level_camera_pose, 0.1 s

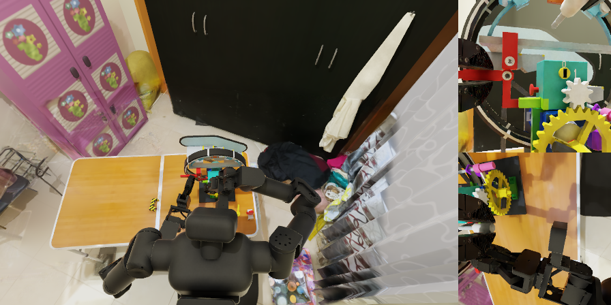R -76 1148 483, -38 91 18, -92 -38 -4, 14. L -176 1218 582, 24 0 97, -1 100 1, 16. Camera 1521, 2 85 52, 100 -2 0
R481787371462591518408462496014 L456805395524500597499600501016

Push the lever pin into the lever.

R481787371462591518408462496000 L456803395524499597500600501000
